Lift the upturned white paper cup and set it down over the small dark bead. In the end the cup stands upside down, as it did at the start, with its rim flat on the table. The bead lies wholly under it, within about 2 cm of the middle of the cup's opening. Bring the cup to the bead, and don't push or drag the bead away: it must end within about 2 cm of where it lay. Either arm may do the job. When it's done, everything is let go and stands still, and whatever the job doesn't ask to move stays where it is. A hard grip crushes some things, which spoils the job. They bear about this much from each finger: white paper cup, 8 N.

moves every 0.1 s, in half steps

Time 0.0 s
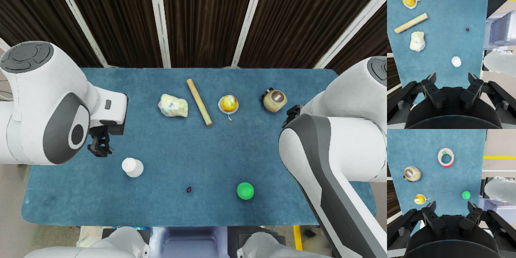C570 R569642294498600499497499400085e566557177 L446643299502600497497497400085e440557182

L500518497497492512500
L501534492493484523500
L500558487489476536500
L498578484485474544500
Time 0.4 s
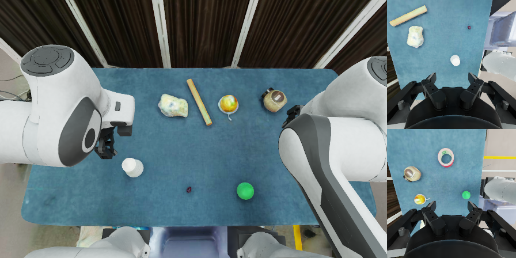C570 R569642294498600499497499400085e566557177 L447646297494600495505496400085e442556183

L494592485482472546500
L492598489482472546500
L490598490481472545500
L490598493483472543500
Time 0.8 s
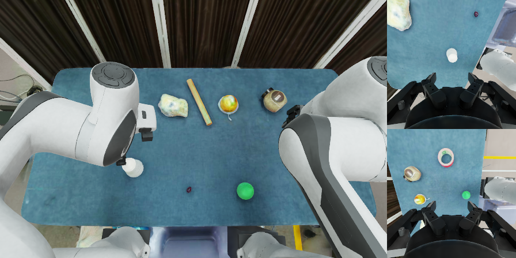C570 R569642294498600499497499400085e566557177 L447658294474595486520491402085e447553192

L488596491483472543500
L490596493483472543500
L490594493483472543500
L492590496484472542500
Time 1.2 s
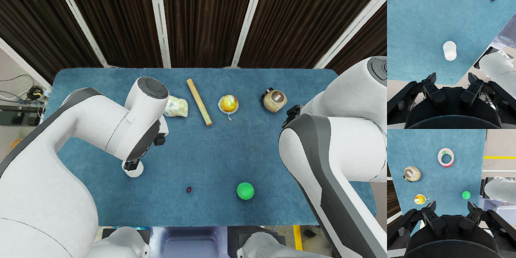C570 R569642294498600499497499400085e566557177 L445670291457587476535491407085e450550207

L496566501486478531500
L496560501485478529500
L493552500485480529500
L491542502488482527500
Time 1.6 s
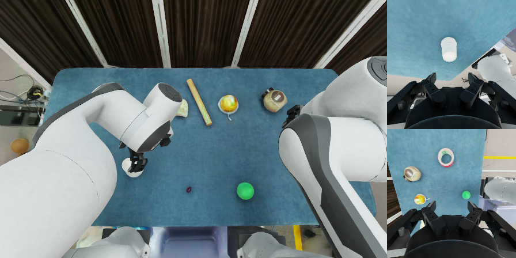C570 R569642294498600499497499400085e566557177 L444678289448579466546492412085e450550223

L493542500488482527500
L493538500488482527500
L491534502488484527500
L494532505490486523500
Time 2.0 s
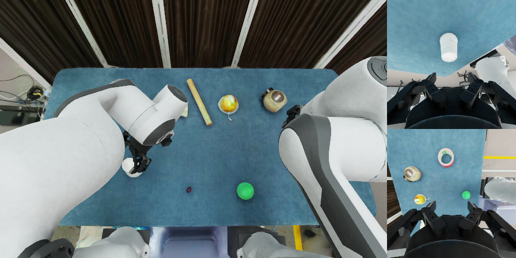C570 R569642294498600499497499400085e566557177 L443683288443571458554494416085e449552235

L495532504490486523500
L495530504491486524500
L494528502491486527500
L495526504489488526500
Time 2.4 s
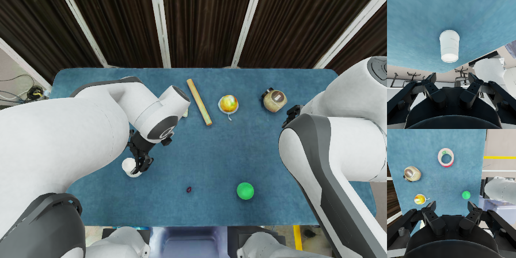C570 R569642294498600499497499400085e566557177 L442685287440564452561497421085e448554245

L498522504492492519500
L500518507494496512500
L499512508496498508500
L498506507498500507500
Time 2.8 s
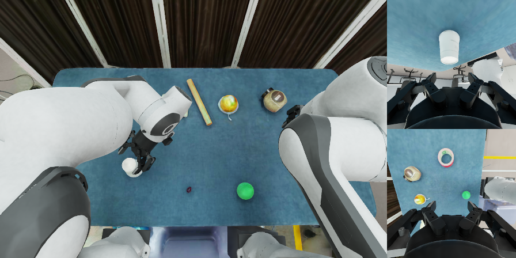C570 R569642294498600499497499400085e566557177 L443687287439560448563497423085e447557251

L495502506499502508500
L494504505499502508500
L495504504498502507500
L495504504498502507500
L495504504498502507500
L495504504498502507500
L495504504498502507500
L495506504498502507500
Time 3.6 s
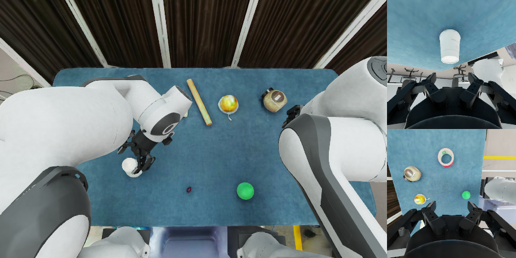C570 R569642294498600499497499400085e566557177 L442687287438559448563498422085e447557251

L498506504
L500508503
L500506503
L498506504
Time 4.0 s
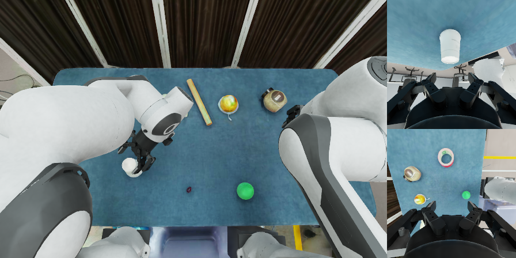C570 R569642294498600499497499400085e566557177 L442687287437559448563498422085e447557252

L498504504
L498504504
L497504502
L497504502
L489526496
L481548492
L475566487
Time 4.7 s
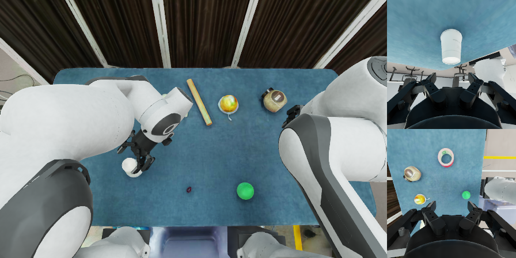C570 R569642294498600499497499400085e566557177 L441689288437558449562499422085e447558254

L474574482
L477568480
L481558482
L485546486
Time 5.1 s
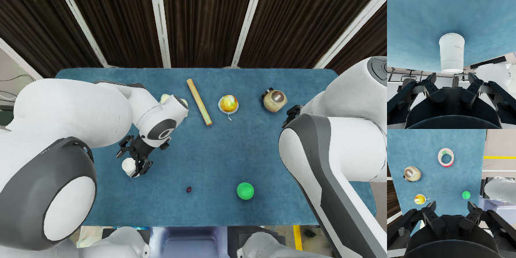C570 R569642294498600499497499400085e566557177 L438697286437557448563498422085e445562260

L488538491
L488532491
L491526492
L493524490
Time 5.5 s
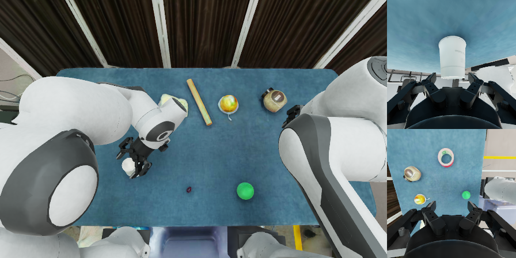C570 R569642294498600499497499400085e566557177 L437701285437557447563498422085e445563262

L493526490
L491528492
L491526492
L494522492
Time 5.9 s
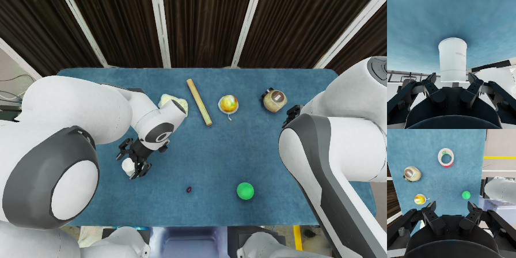C570 R569642294498600499497499400085e566557177 L436703285437557448563498422085e444564264

L497516492
L498512494
L496510495
L496510495
L496510495
L496510495
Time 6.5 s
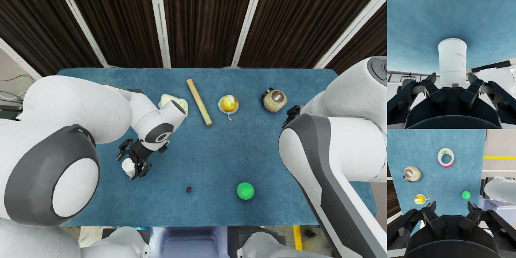C570 R569642295498600499497499400085e566557177 L436703284437557447563498422085e444564264

L496510495
L498508494
L499506496
L500504497
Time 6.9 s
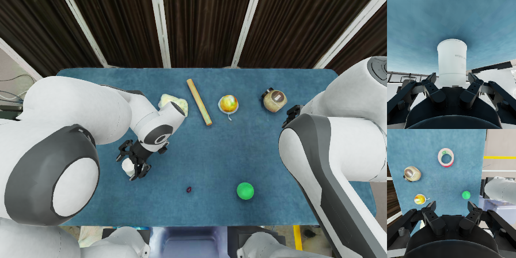C570 R569642295498600499497499400085e566557177 L436704284437558448563498422085e444564264

hold
hold
hold
L500500500500500500467
L500500500500500500467
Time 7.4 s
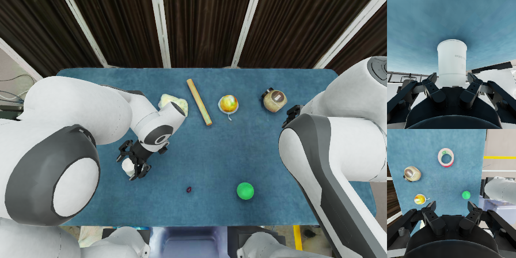C570 R569642295498600499497499400085e566557177 L436705284437558448563499422074e444564264

L500500500500500500470
L500500500500500500486
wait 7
L500476500500492500500
L500450500500484500500
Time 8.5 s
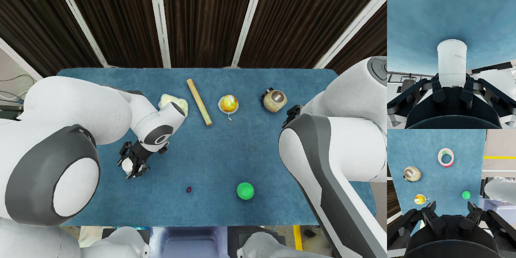C570 R569642295498600499497499400085e566557177 L435704284437558448563499422052e444564264

L518414491500476500500
L538382484502470499500
L565392476500472497500
L584412469502478496500
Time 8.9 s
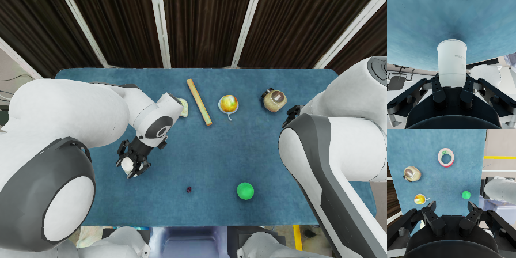C570 R569642295498600499497499400085e566557177 L440695282443557441573501431052e445561258

L598438461501482494500
L603462454498484494500
L603474450498482497500
L601480451496480498500
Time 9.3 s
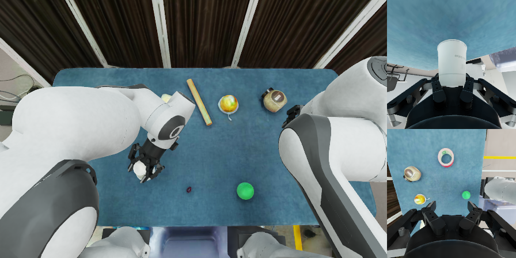C570 R569642295498600499497499400085e566557177 L453691277448558438577500436052e449558254

L602480453496478498500
L603480454496478498500
L606482457496478498500
L609484458496478498500
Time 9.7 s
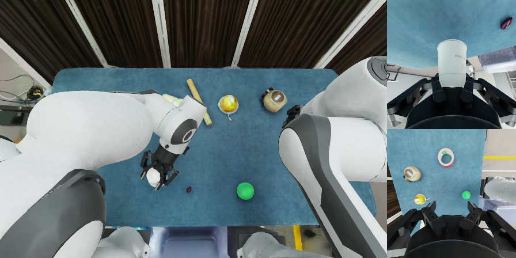C570 R569642295498600499497499400085e566557177 L466690270453559434582501443052e451558253

L611486458495478496500
L611486458495478496500
L608488461492478496500
L599490465492480496500
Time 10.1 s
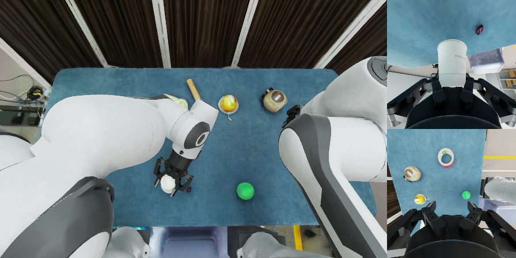C570 R569642295498600499497499400085e566557177 L479690264459559431587502450052e454559253

L587492472492482496500
L575492476494482495500
L561492481494486495500
L555492483494486495500
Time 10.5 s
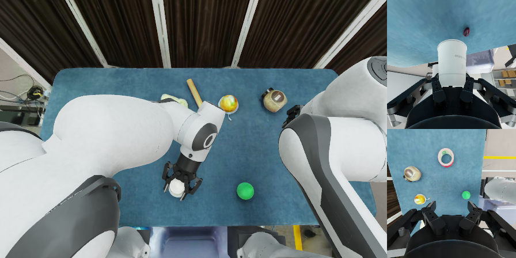C570 R569642295498600499497499400085e566557177 L486690261463559428589502455052e455560254

L552490486495486494500
L552490486495486494500
L550490487495486494500
L549490488496488495500
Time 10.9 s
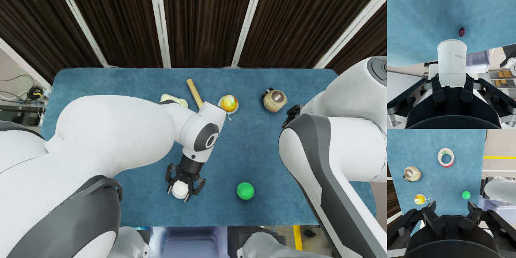C570 R569642295498600499497499400085e566557177 L490690260466559427591502459052e456560254

L549492488496488495500
L549492488495488494500
L543492490494490495500
L537490492494492495500
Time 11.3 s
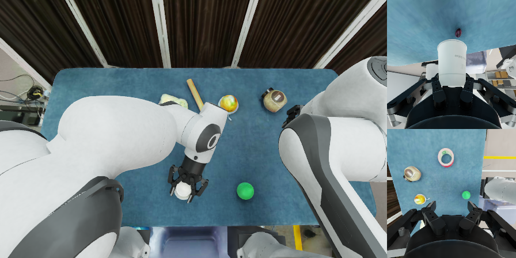C570 R569642295498600499497499400085e566557177 L492690259467559426592502461052e456560254

L532490493494492495500
L531490494495492494500
L531490494495494494500
L529490495495494494500
L529488495495494494500
L529488495495494494500
L529488495495494494500
L529488495495494494500
L529488495495494494500
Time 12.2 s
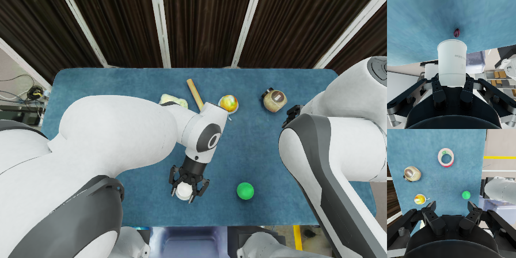C570 R569642295498600499497499400085e566557177 L493690259469559425593501463052e456560255

L525490496496496495500
L516492498495498496500
L506496498
hold
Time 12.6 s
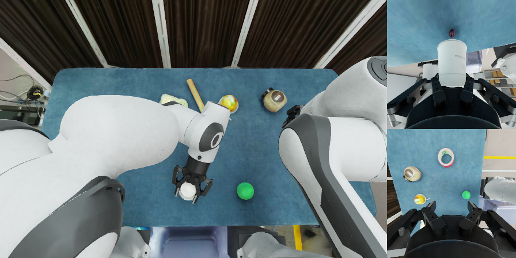C570 R569642295498600499497499400085e566557177 L496689259471559425593500464052e457560255

hold
L499496498
L497496500
L498496501
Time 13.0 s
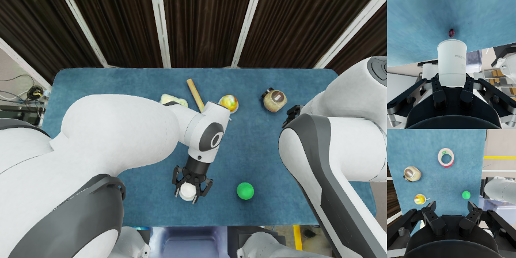C570 R569642295498600499497499400085e566557177 L496689258471558424593499464052e457560255

L497496500
L497496500
L497496500
L497496500
L497496500
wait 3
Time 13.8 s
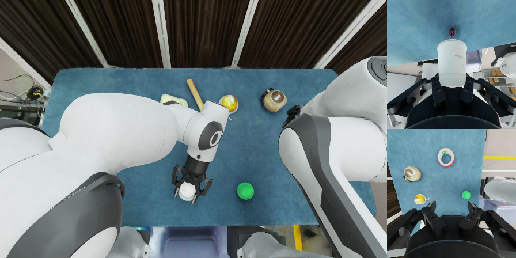C570 R569642295498600499497499400085e566557177 L496689258471558423593499464052e456560256

hold
hold
hold
hold
hold
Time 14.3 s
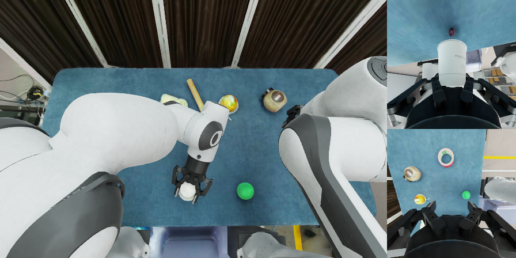C570 R569642295498600499497499400085e566557177 L496689258471557423593499464052e456561256

hold
L503518510
L506538518
L506556521
L501572522
L495578519
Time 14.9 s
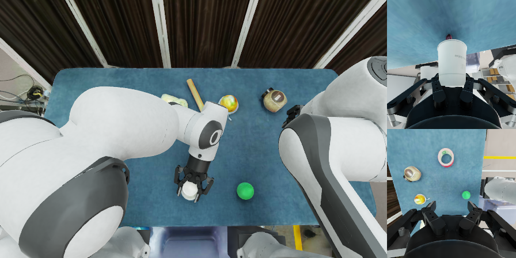C570 R569642295498600499497499400085e566557177 L498694259474557422594496466052e456564261

L489576516504502505500
L490566513505504506500
L490558513508506507500
L491546514509506508500
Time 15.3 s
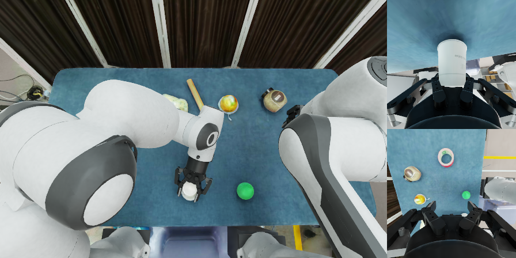C570 R569642295498600499497499400085e566557177 L498702259475555420594494467052e457569268

L491538514510506507500
L491528514510506507500
L488522514510506507500
L488518514510506507533
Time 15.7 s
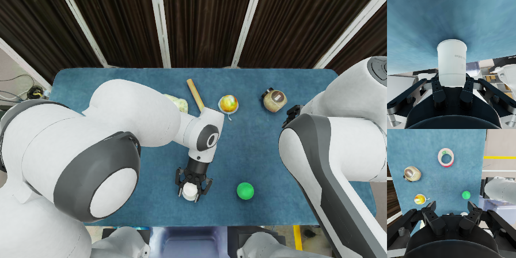C570 R569642295498600499497499400085e566557177 L498704259475555420594494467053e458571270

L486516515510506507533
L486516515510506507530
L485516514509506508517
L485516514509506508500
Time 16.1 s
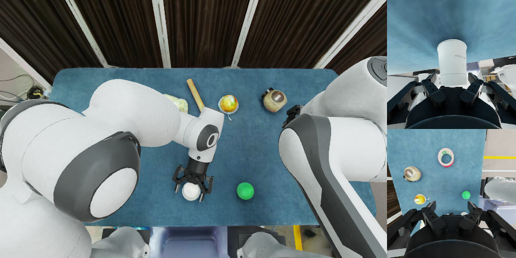C570 R569642295498600499497499400085e566557177 L498704260475556421594494467085e458571270

L487516512509506508500
L487516512509506508500
L487516512509506508500
L487516512509506508500
L487516512509506508500
L491512512508504507500
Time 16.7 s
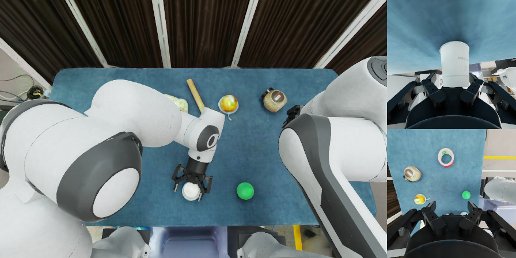C570 R569642295498600499497499400085e566557177 L497705261473557422594497465085e458571270

L495508506505502504500
L501478514
L505450524
L509414536
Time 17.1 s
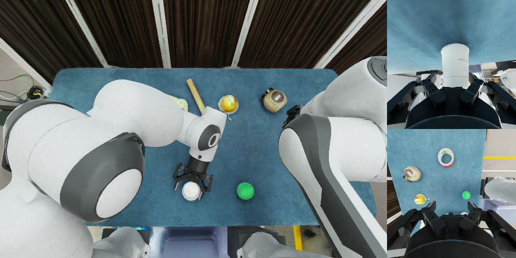C570 R569642295498600499497499400085e566557177 L498704262472557423593498464085e459571269

L513384543
L511374542
L513376533
L511408514
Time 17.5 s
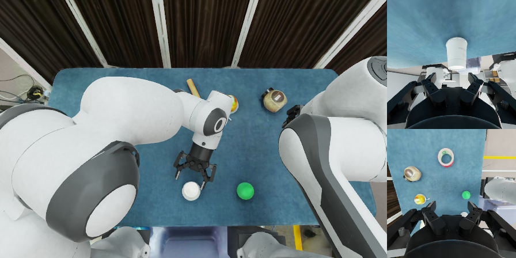C570 R569642295498600499497499400085e566557177 L499691270469557424593501463085e458567265

L508440497
L505464486
L503476480496496495500
L504480479496496495500
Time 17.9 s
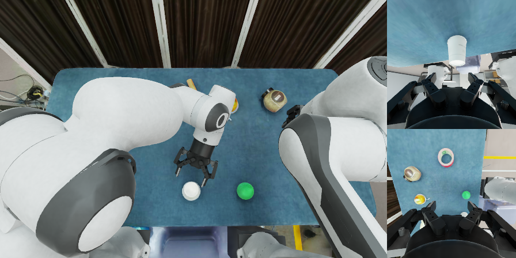C570 R569642295498600499497499400085e566557177 L499687272469558425593501463085e458565262

L504480479496496495500
L504480479496496495500
L504480479496496495500
L504480479496496495500
L500482483
L496484488
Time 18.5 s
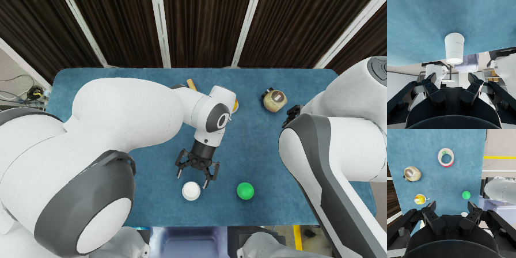C570 R569642295498600499497499400085e566557177 L501686270471557424593500464085e458565262

L492488493
L493490498
L493494498
L493494498
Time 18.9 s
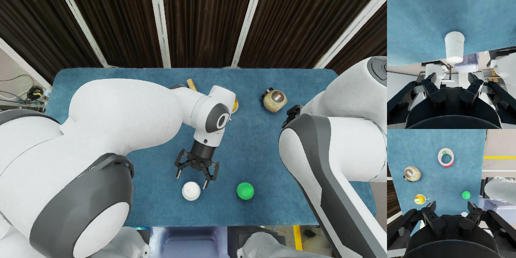C570 R569642295498600499497499400085e566557177 L500686270471558424593500464085e458564261

L495494496
L496494498
L496494498
L496494498
L496494498
L496494498
L494496499
L494496499
hold
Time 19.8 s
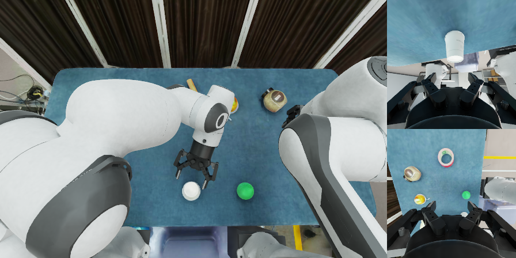C570 R569642295498600499497499400085e566557177 L500685270471558424593499464085e457563260

hold
hold
hold
hold
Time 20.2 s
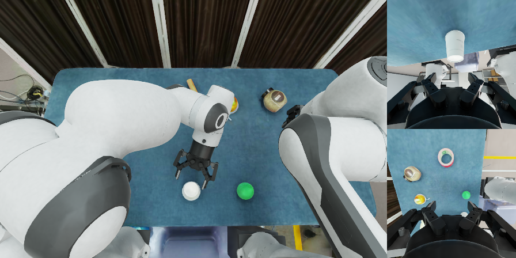C570 R569642295498600499497499400085e566557177 L500685269471558424593499464085e457563260

hold
hold
hold
hold
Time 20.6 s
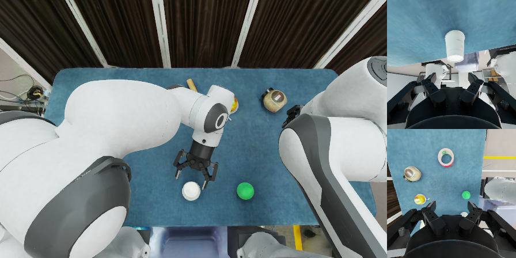C570 R569642295498600499497499400085e566557177 L500685269471558424593499464085e457563260

hold
hold
hold
hold
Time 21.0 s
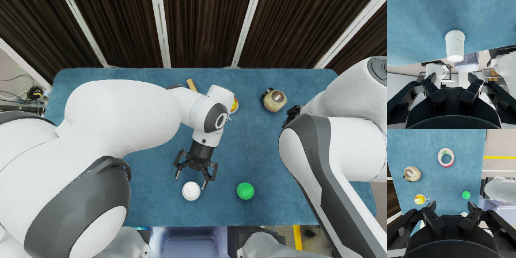C570 R569642295498600499497499400085e566557177 L500685269471558424593499464085e457563260

done
